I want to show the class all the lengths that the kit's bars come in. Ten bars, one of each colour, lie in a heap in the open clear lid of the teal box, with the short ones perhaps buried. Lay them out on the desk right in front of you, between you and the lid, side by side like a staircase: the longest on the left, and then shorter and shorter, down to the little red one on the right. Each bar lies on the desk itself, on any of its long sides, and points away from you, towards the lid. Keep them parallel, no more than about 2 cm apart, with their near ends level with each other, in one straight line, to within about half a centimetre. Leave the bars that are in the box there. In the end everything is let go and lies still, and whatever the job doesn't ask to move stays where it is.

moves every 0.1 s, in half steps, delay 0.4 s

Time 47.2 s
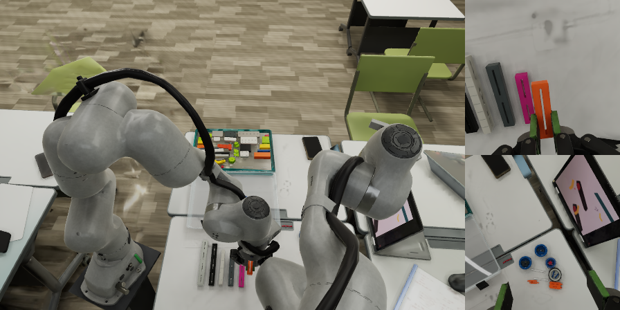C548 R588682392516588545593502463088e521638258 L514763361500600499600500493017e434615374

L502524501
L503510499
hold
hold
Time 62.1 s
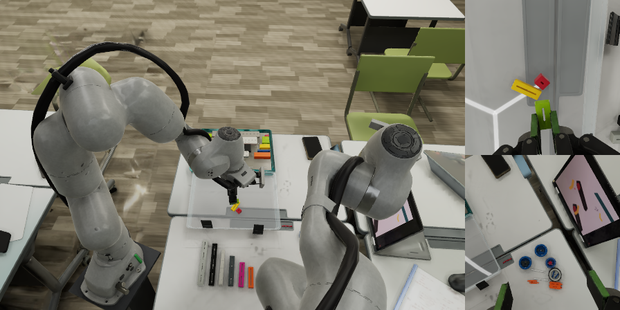C548 R588682392516588545593502463088e521638258 L500759425502600500509500400015e424613385

L569500382501434503490
L569502382499430502490
L570500378499430502490
L570504378499430502490
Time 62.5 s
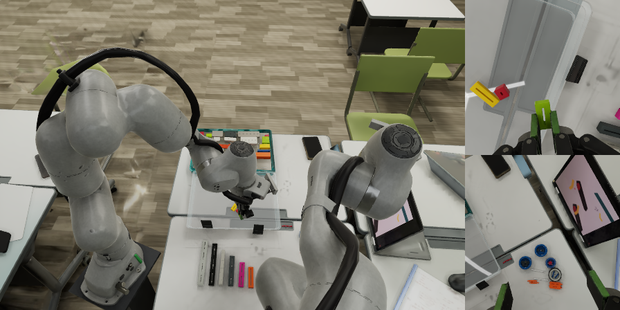C548 R588682392516588545593502463088e521638258 L510759406502600500545499411015e428614382

L570504383501430503490
L567514390501434503490
L563520394501438503490
L550540419499456502490
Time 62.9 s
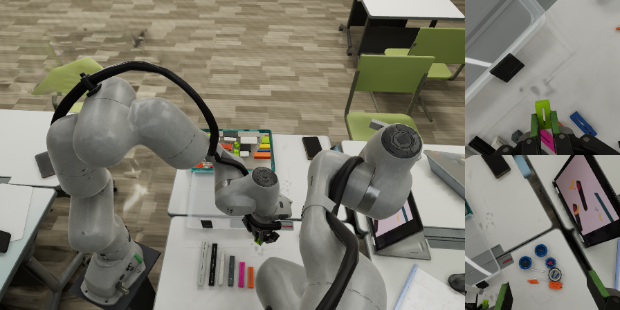C548 R588682392516588545593502463088e521638258 L524759381501600500583499444015e436616378

L540552441500474500490
L519562478500488500490
L507560494
L500544504
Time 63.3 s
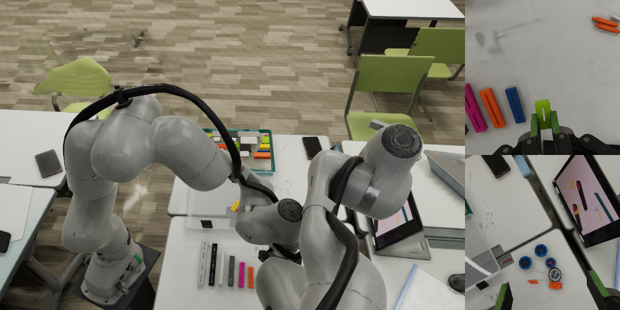C548 R588682392516588545593502463088e521638258 L537762358500600500599500487015e447622373

L503528503
L503510499
hold
hold
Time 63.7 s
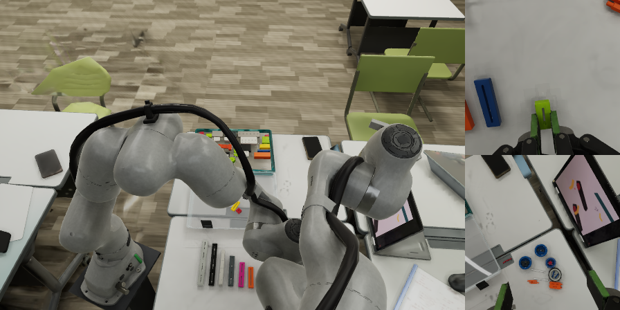C548 R588682392516588545593502463088e521638258 L540774353499600500600501495015e456629371

hold
L500500500500500500514
hold
L500498500
L500494500500500500496
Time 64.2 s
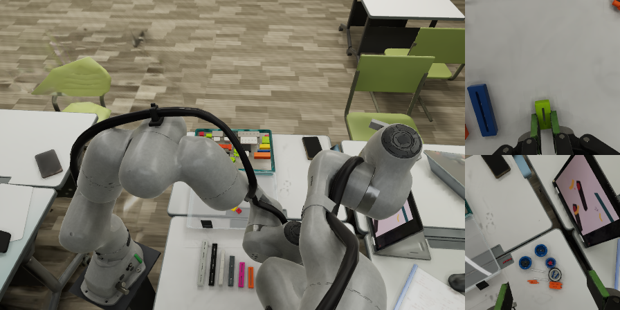C548 R588682392516588545593502463088e521638258 L541777353500600500600500495015e458631371

L500482500500500500490
L498470499500500500492
L493446506
L489430510
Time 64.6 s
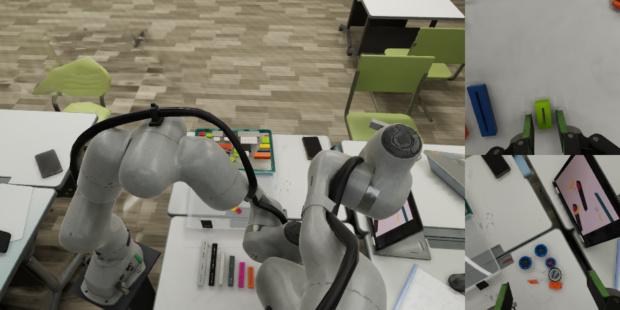C548 R588682392516588545593502463088e521638258 L541777353500600500600500495028e458630371

L469430554499510502500
L452440592499518502500
L438468623500520500512
L439480622500522500512
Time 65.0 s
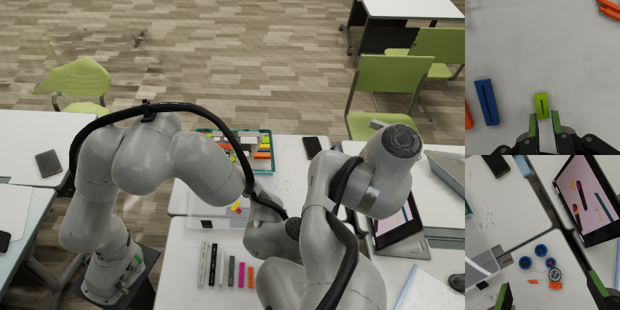C548 R588682392516588545593502463088e521638258 L541769354500600500600500495019e454627371

L439494617500522500510
L441496622500522500500
L440498624499522497500
L441498621499522497500
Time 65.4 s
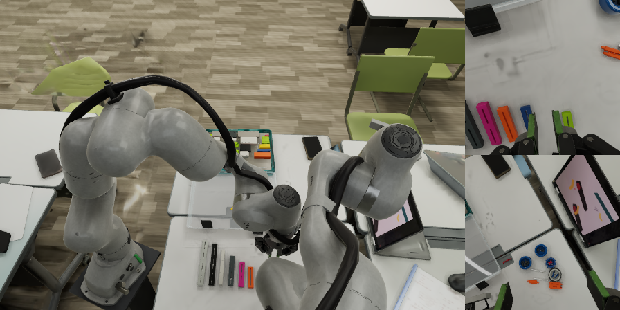C548 R588682392516588545593502463088e521638258 L532759374500600501599501483026e441619377

L441498621501522498500
L441498622500522500500
L445498613500520500500
L451500605500518500500
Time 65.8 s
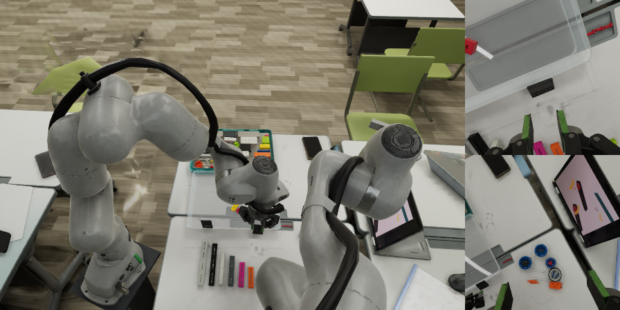C548 R588682392516588545593502463088e521638258 L520759400500600502595500467031e434616382

L464500576501514498500
L474500554501510498500
L488500521
L496500505
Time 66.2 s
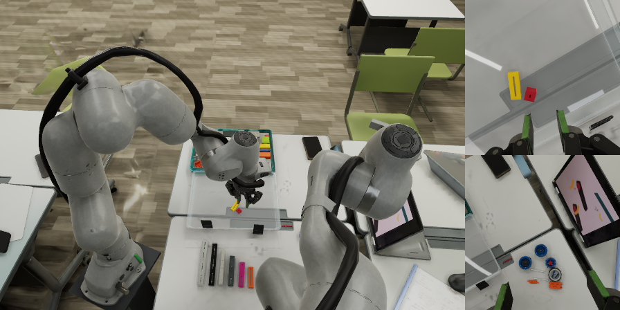C548 R588682392516588545593502463088e521638258 L508758425501600503589501454031e429615387

L500500496
hold
hold
hold
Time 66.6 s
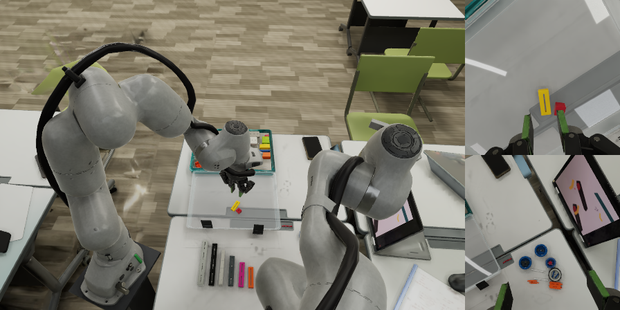C548 R588682392516588545593502463088e521638258 L504758435501600504586501449031e428615389

L501522498
L501544498497500501500
L502564501
L503562503
L503548503
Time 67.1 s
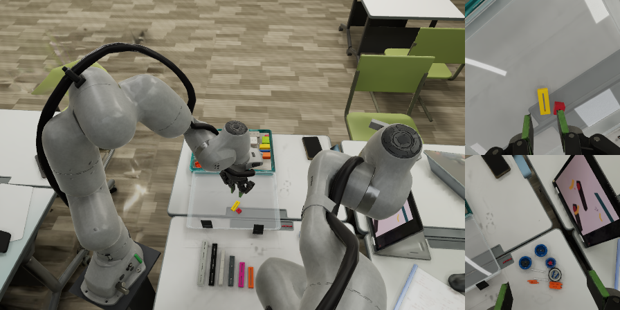C548 R588682392516588545593502463088e521638258 L504759434501600503586500449031e429615389

L502540501
L504528502
L504522502
L502510501
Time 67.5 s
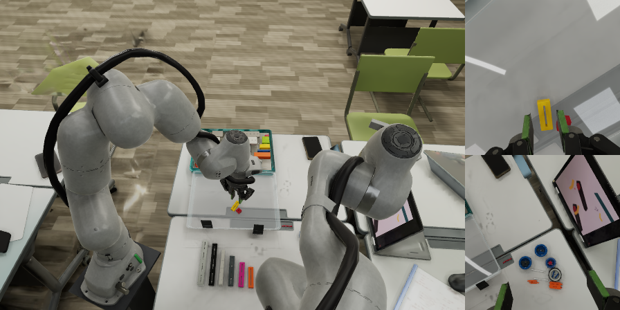C548 R588682392516588545593502463088e521638258 L504770434501600502586500449031e436619394

L502504501
L502500501500500500469
L502500501500500500469
L500500500500500500472
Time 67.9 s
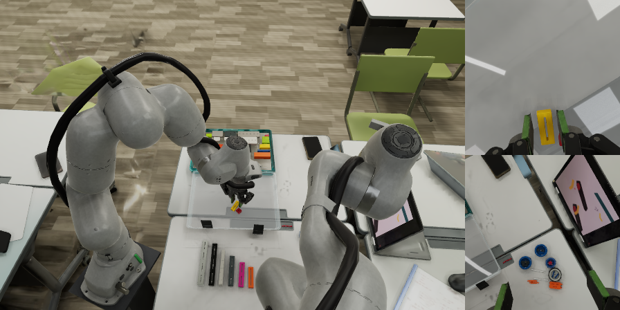C548 R588682392516588545593502463088e521638258 L504776434501600502586500449031e441622396

L500500500500500500483
L500492500500500500484
L500486500500500500484
L500468500500500500484
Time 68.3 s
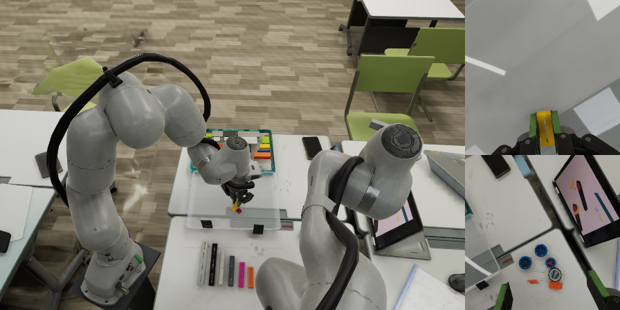C548 R588682392516588545593502463088e521638258 L504776434501600502586500449017e441622396

L498456499
L499444493
L499440488
L502446481
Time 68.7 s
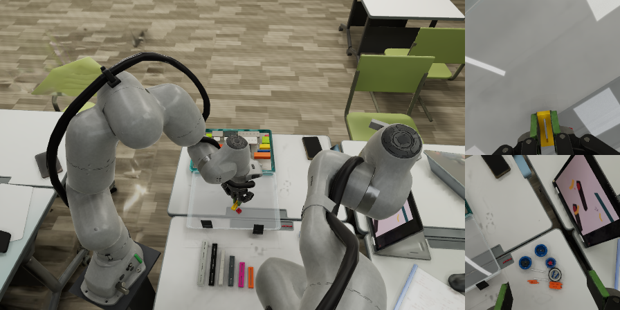C548 R588682392516588545593502463088e521638258 L504774435501600502586500449016e439621395

L505456478
L503478484
L500494496
L497502503
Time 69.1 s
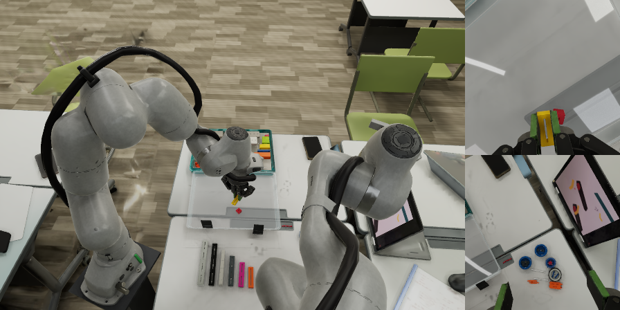C548 R588682392516588545593502463088e521638258 L505763433502600502586500449016e432617391

hold
hold
hold
L509502475500494500490
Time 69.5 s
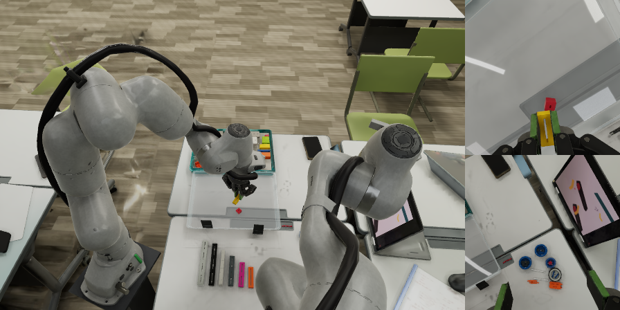C548 R588682392516588545593502463088e521638258 L506759431501600502586500449016e429615388

L519500449500490500490
L534500410499484502490
L541498394497480501490
L544498382497478501490
L545498380500476500490
L544500377500474500490
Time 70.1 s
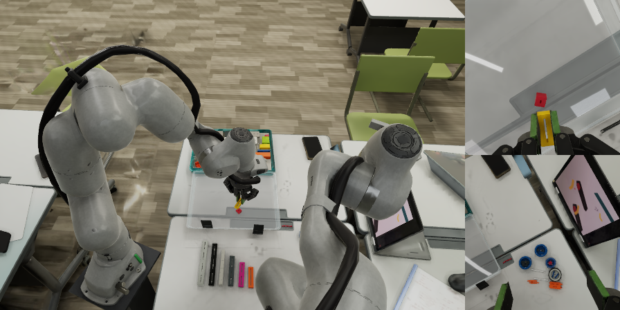C548 R588682392516588545593502463088e521638258 L508759424501600502588500453016e430615387

L546500378499476502490
L547504381499476502490
L548506383499476502490
L546516389499478502490
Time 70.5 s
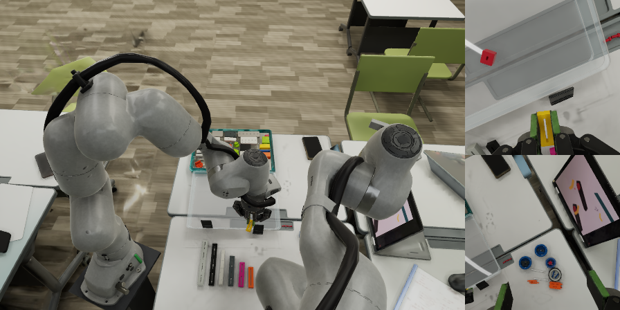C548 R588682392516588545593502463088e521638258 L517759399501600501595500469016e432615382

L540522397499478502490
L530542428500486500490
L521556448500494500490
L511562481
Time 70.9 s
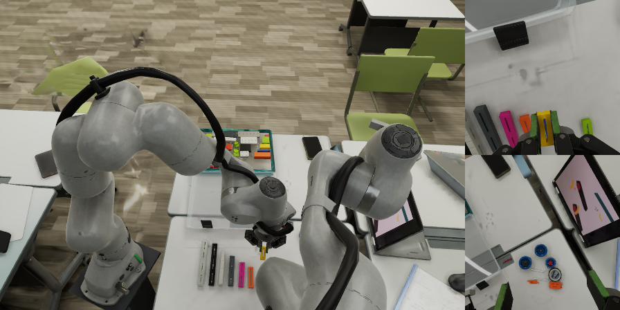C548 R588682392516588545593502463088e521638258 L527760374500600500599500486016e439618377

L506554496
L503536503
L501526503
L503510499
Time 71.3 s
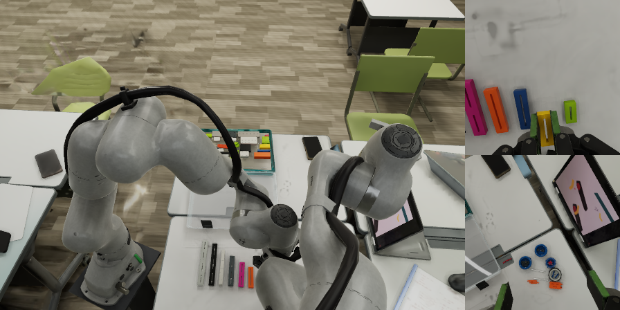C548 R588682392516588545593502463088e521638258 L532769360500600500600500495016e448623374

hold
hold
hold
hold
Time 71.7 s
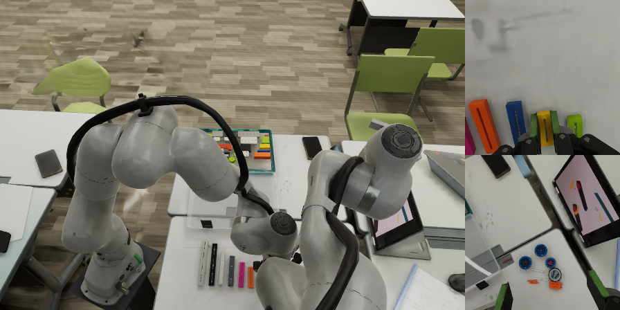C548 R588682392516588545593502463088e521638258 L532777360500600500600500495016e454627374

L500500500500500500514
hold
L499496502
L500494500500500500496
L500482500500500500490
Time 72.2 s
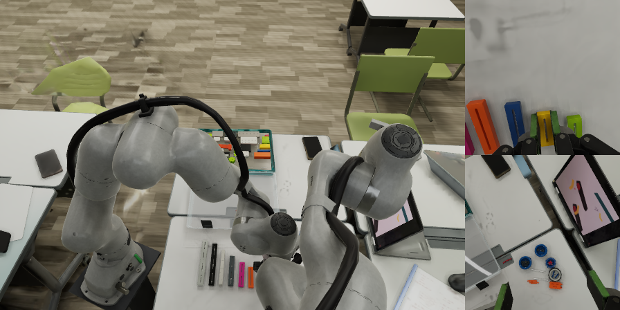C548 R588682392516588545593502463088e521638258 L533777360500600500600500495016e454627374

L500470500500500500492
L496446505
L490432507
L474430548497516501500
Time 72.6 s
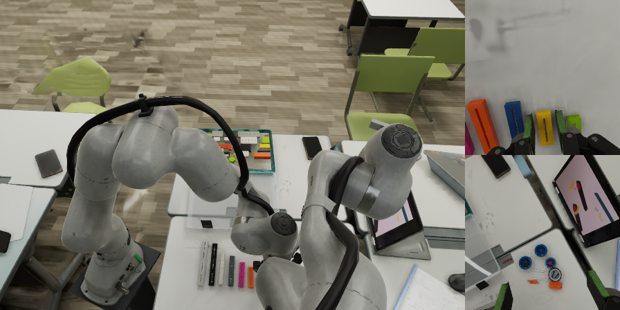C548 R588682392516588545593502463088e521638258 L533776360500600500600500495024e453627374

L460438585497534501500
L447462619497540503511
L446478620497540501511
L446492614496540500508
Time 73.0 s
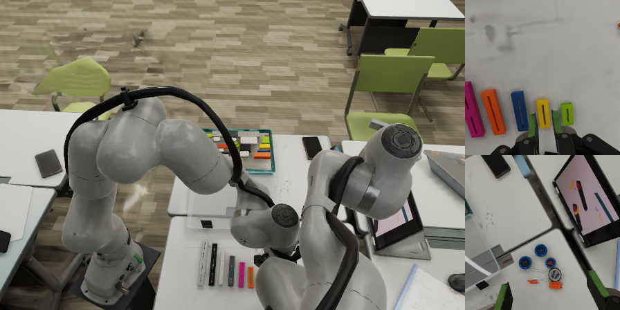C548 R588682392516588545593502463088e521638258 L532765362500600500600500493020e446622375

L448496619496542500500
L447498623496542500500
L448498619497540501500
L452500608497536501500
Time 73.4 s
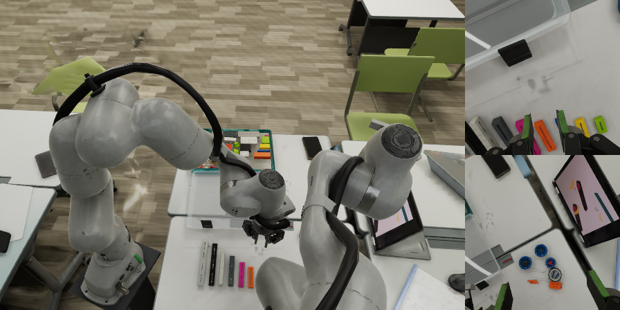C548 R588682392516588545593502463088e521638258 L523758385498600500594501465031e435616380

L456498598498534499500
L469498574498528499500
L475498555498520499500
L490498522498510499500
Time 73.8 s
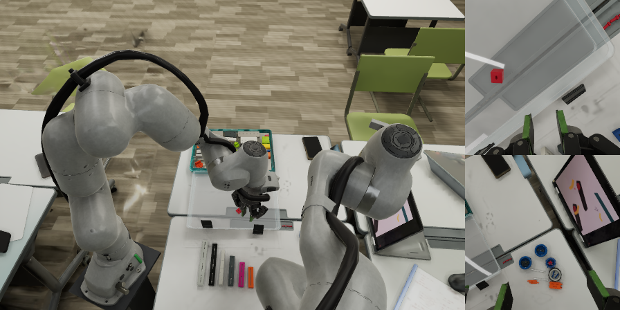C548 R588682392516588545593502463088e521638258 L512758411497600498579501439030e430615385

L498500504
L502500495
hold
hold
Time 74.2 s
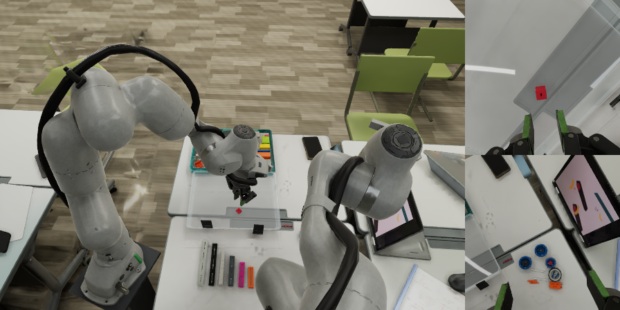C548 R588682392516588545593502463088e521638258 L506758425497600498567501426030e429614388

hold
L500522500
L500546500
L502564501
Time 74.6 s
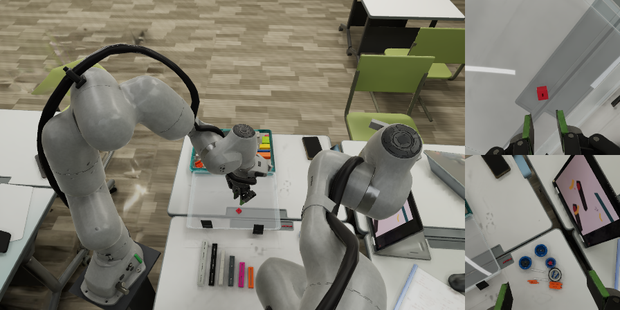C548 R588682392516588545593502463088e521638258 L506758426497600498567500425030e429615388

L504562502
L503546503
L501538503
L499528502
